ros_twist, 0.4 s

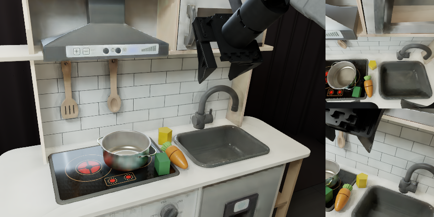R 339 -7 239, 75 -2 -66, -2 -100 1, 74. Camera -114 342 402, 82 -41 -39, -43 -90 6

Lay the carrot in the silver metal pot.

twist: {linear: {x: 0.008, y: 0.024, z: -0.122}, angular: {x: -0.02, y: 0.13, z: 0.11}}
gripper: {position: 0.063}
